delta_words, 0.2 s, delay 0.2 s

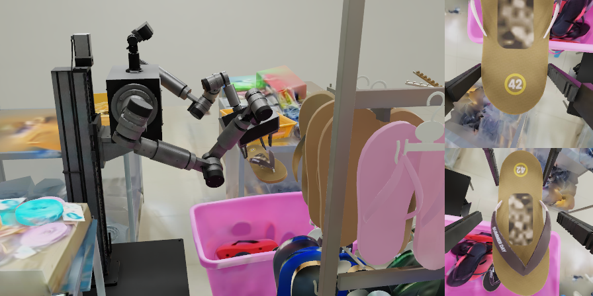R 133 584 1587, 11 80 59, 90 -33 27, 92. L 124 624 1672, 37 90 -21, -91 31 -29, 80. Camera 1511, 0 34 94, 100 0 0

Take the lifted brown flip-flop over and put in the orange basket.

R right 0 L right 34 up 6 away 36 tipnear 2 ccw 14 close 41
